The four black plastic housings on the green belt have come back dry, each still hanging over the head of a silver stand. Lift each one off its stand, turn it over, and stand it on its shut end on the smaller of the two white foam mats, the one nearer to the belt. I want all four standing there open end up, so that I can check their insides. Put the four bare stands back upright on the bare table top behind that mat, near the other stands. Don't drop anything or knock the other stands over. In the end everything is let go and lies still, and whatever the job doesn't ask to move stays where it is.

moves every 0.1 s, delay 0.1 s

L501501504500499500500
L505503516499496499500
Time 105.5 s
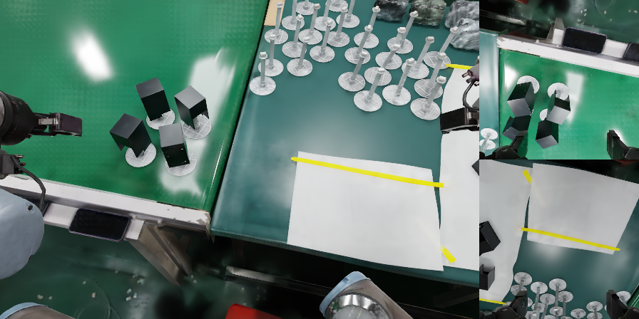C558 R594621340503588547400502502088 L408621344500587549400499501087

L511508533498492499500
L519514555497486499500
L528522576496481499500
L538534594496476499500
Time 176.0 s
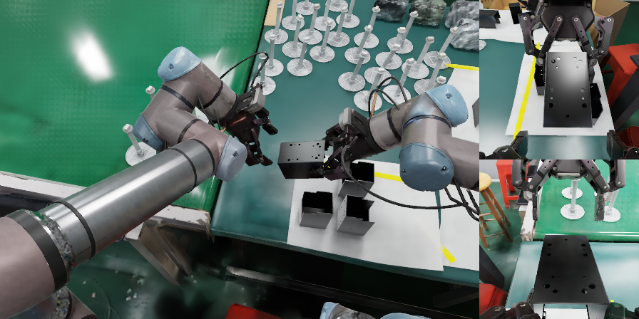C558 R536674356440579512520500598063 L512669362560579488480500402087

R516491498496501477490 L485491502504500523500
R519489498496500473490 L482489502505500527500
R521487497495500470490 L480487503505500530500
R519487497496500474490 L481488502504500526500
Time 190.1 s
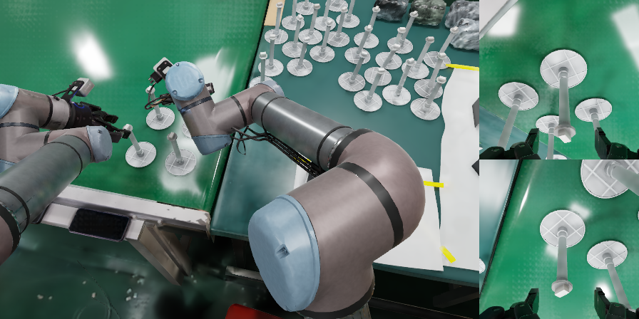C558 R454681418484579559404500473065 L410682393547579540436500577065

R498520514 L512517509500500500460
R498520514 L510515508500500500460
R499515511 L507511505500500500460
R499512509500500500460 L505508503
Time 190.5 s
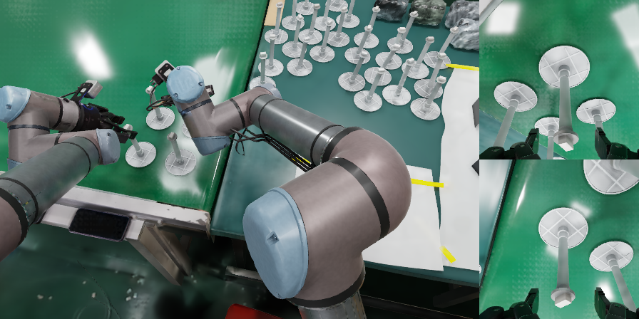C558 R453686421484579559403500474065 L413686395547579540436500577059

R500509507500500500460 L503505502499500500460
R500506505500500500460 L502503501499500500462
R500504504 L501502500499500500471
R501499503500500500460 L501499500499500500471
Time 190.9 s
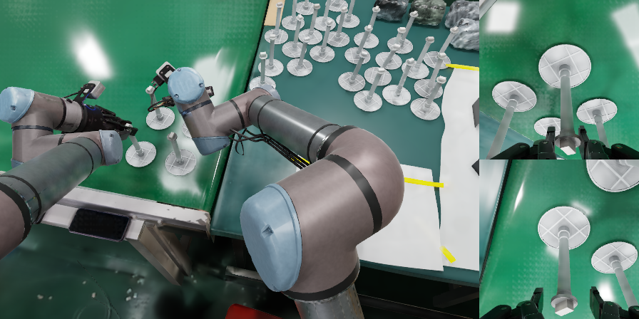C558 R453689423484579559404500474048 L413687396547579540436500577028

R501495502500500500460 L501497499499500500471
R501489501500500500472 L501491499
R501484501500500500472 L501485499
R501479501500500500472 L501480500
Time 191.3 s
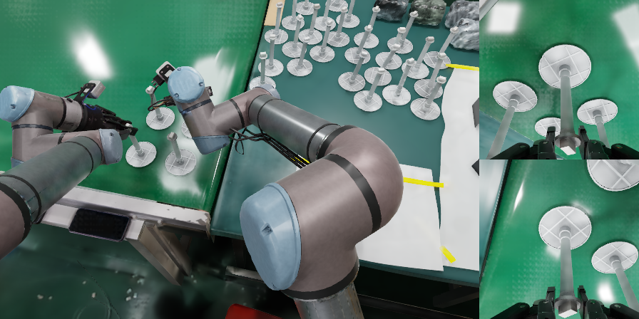C558 R453688423484579559404500474028 L413687396547579539436500577028

R501475501 L501477500
R501474501 L501476500
R501474500 L500475500
R501476500 L500478500
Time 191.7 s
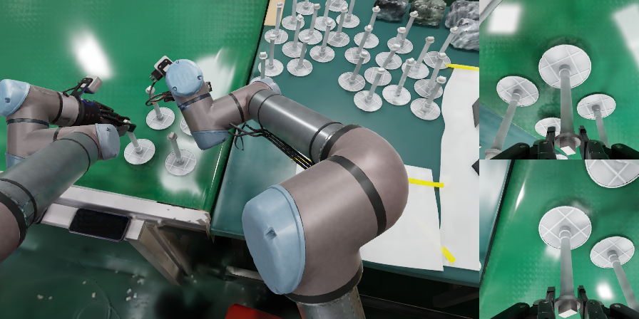C558 R453684423484579559404500473028 L414682396547579539436500577028

R501479500 L500480500
R501485500 L500486500
R501489501 L500490500
R501493501 L500494500
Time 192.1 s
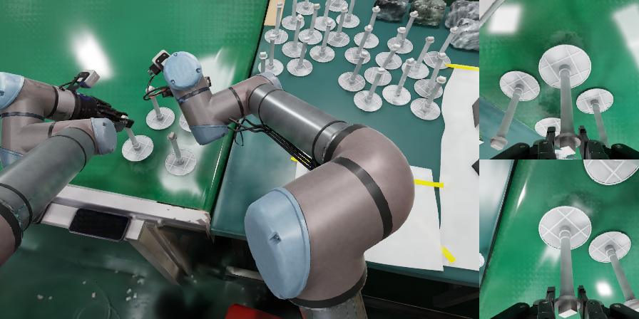C558 R453679423484579559404500473028 L414678396547579539436501577028

R501495501 L500496500
R501496501 L500497500
R501496500 L500498500
R501497500
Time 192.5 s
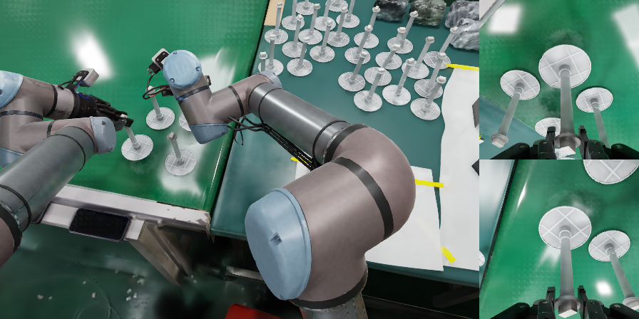C558 R453678423484579559404500473028 L414677396547579539436500577028

R501498500
hold
hold
hold
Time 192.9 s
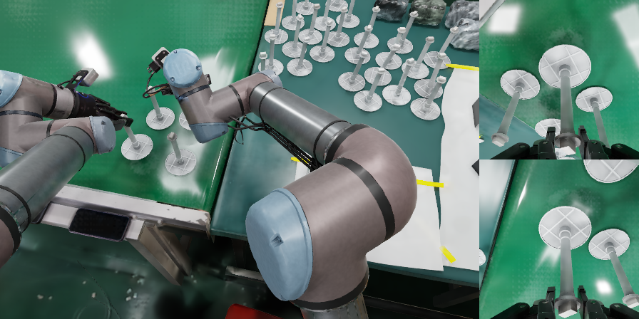C558 R453677424484579559404500474028 L414677396547579539436500577028

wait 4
R508501505500501500490
R533502517500503500490
R571504533500507500490
R617506549499511500490
R604504543499509500490
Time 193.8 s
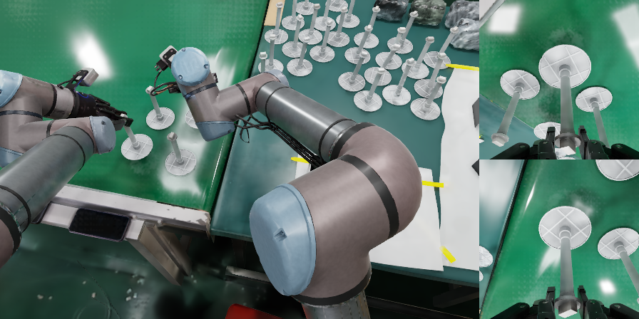C558 R461678427486579559403501476028 L413677396547579539436500577028

R640507548499512500490
R608505535500509500490
R648507537500513500490
R616505526500510500490
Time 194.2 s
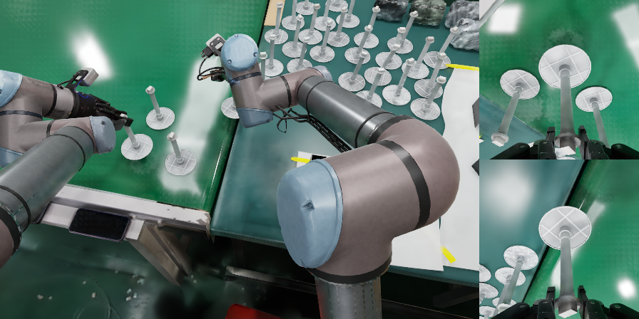C558 R491680437491580560401500485028 L414677396547579539436500577028

R659507525500514500490
R625506516500511500490
R667508510500515500490
R629506504500512501490
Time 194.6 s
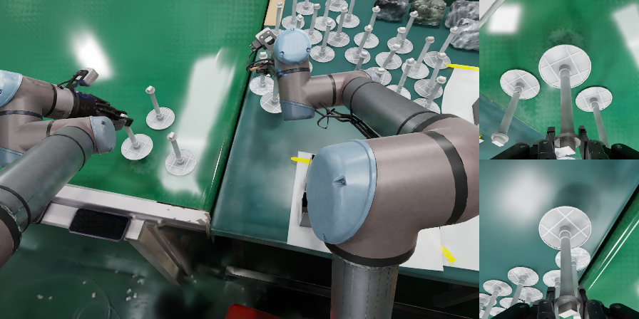C558 R524682442498580560400501495028 L414677396547579539436500577028

R667508493500515501490
R628506492500512501490
R661508478500515500490
R622506480500511500490
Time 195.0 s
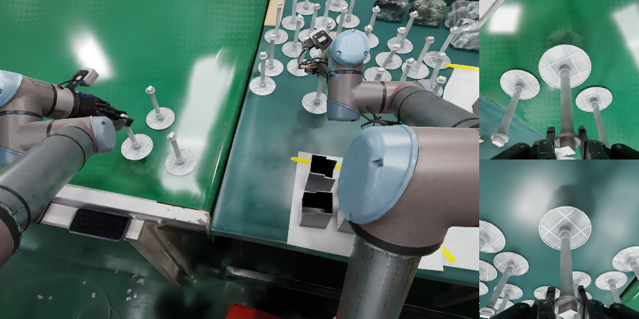C558 R560684441504580560400500507028 L414677396547579539436500577028

R648507465500514500490
R611505471500511500490
R630507457501513500490
R597505465501510500490
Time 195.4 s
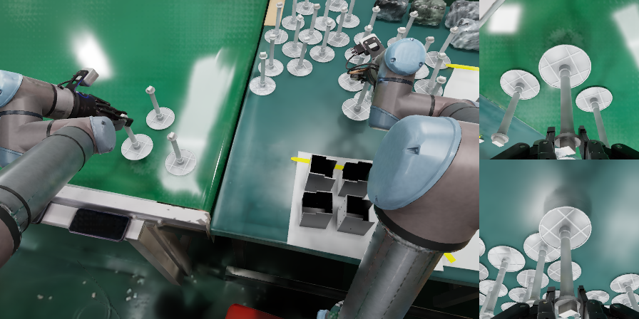C558 R589685434510580560401500516028 L414677396547579539436500577028

R610506454501512500490
R610506447501512500490
R604506445501512500490
R585505452501510500490
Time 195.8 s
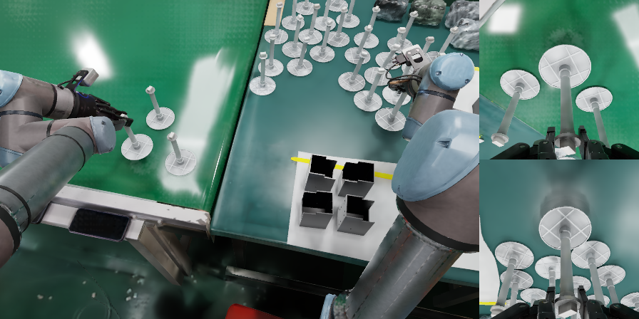C558 R618687422516579559404500527028 L414677396547579539436500577028

R557503466501507500490
R533501479500504500490
R517500489
R508500495
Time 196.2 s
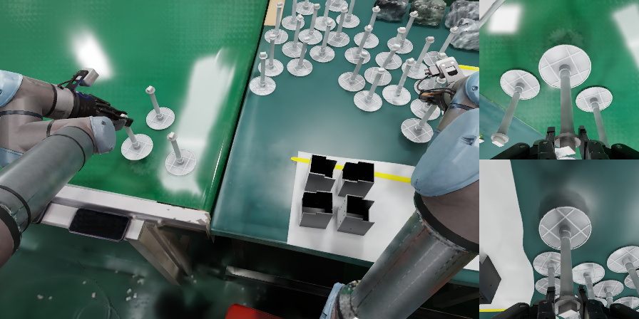C558 R634688412521579558406500533028 L414677396547579539436500577028

R503500498
hold
hold
hold
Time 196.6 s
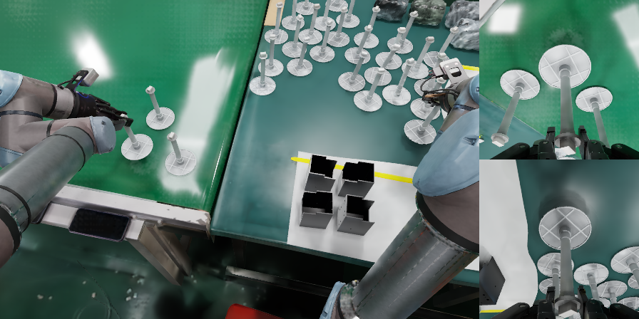C558 R635688411521579557406500534028 L414677396547579539436500577028

hold
L505500504
L518502515499499501490
L540504532498499502490
L567507551497498503490
L600509567496498504490
L586508556497498504490
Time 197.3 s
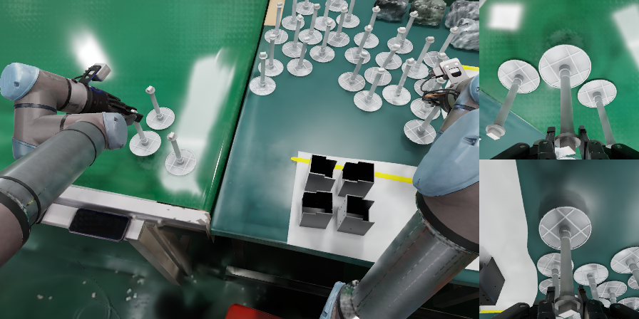C558 R635688411521579557406500534028 L419677400546580538436501577028

L613509562497498504490
L641511563498497504490
L619509550498497503490
L651511549499496503490
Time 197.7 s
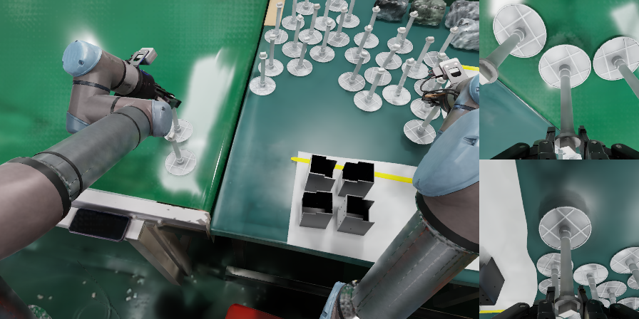C558 R635688411521579557406500534028 L449680416542583536434500575028

L615508533500497502490
L648510529501496501490
L615507519501497501490
L650509513502496500490
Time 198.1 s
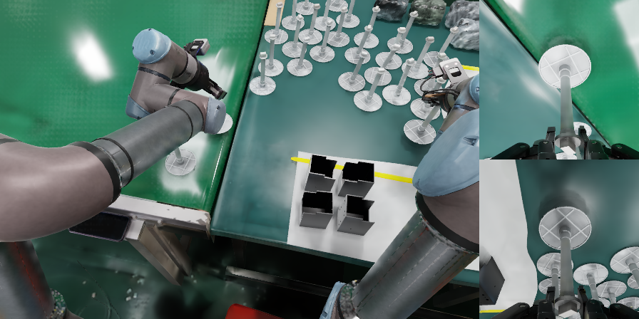C558 R635688411521579558406500534028 L477682424540584537432500574028

L616507507502497500490
L648509498503496498490
L613507496502497498490
L640508485503496497490
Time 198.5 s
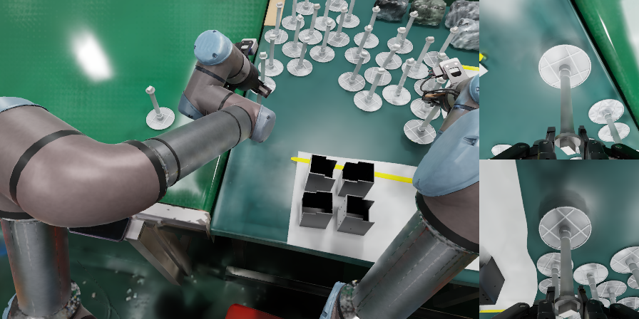C558 R635688411521579558406500534028 L512684426539583539430499572028

L606506486502497498490
L625507476503497496490
L630507468503497496490
L604505473503497496490
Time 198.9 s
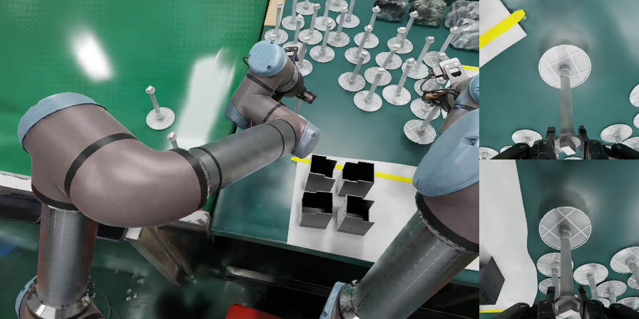C558 R635688411521579558406500534028 L541686421539582542428499570028

L598505470503498496490
L575504475502498497490
L552503482502499498490
L532502488
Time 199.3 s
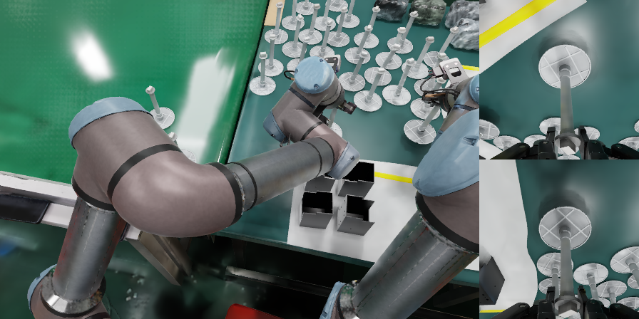C558 R635688411521579558406500534028 L565688413541580544427500568028

L517501494
L508500497
L504500499
L502500500
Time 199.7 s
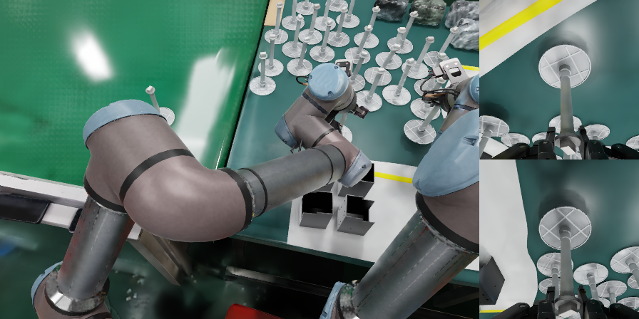C558 R635688411521579558406500534028 L571688411541579545427500568028

hold
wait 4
R500503500 L500503500
R500506500 L500506500
R500512500 L500511500
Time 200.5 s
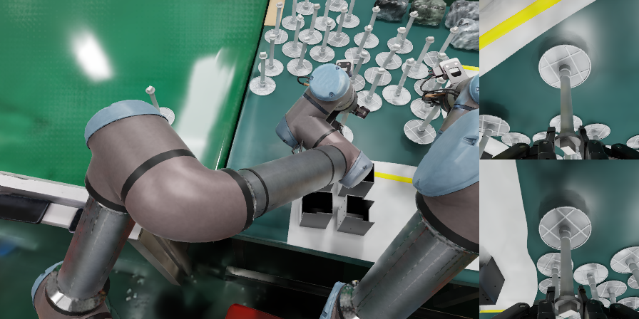C558 R635688411521579558406500534028 L571688411542579545427499568028

R500517500 L499515500
R500519500 L499517500
R500519500 L499516500
R500516500 L499512500
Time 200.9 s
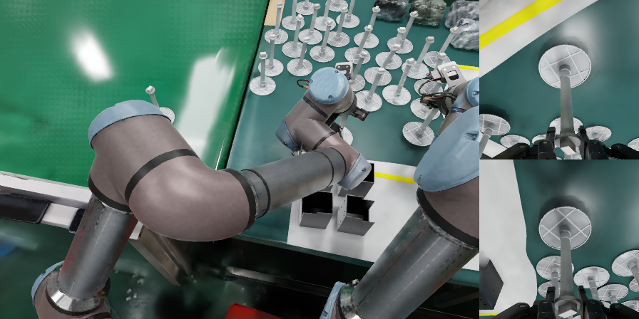C558 R635691411521579558406500534028 L571691411542579545427499568028

R500513500 L499509500
R499506498500500500538 L498503498499500500537
R498501496500500500538 L497499497499500500537
R497494493500500500538 L494493494499500500537
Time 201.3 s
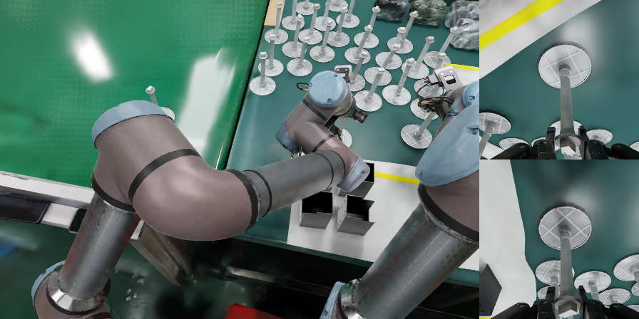C558 R635694411521579558406500534028 L571693411542579545427499568028

R497488490501500500538 L492488492500500500537
R496483488501500500535 L491482490500500499531
R495481486501500500519 L490480489500500500516
R495480485 L490479488
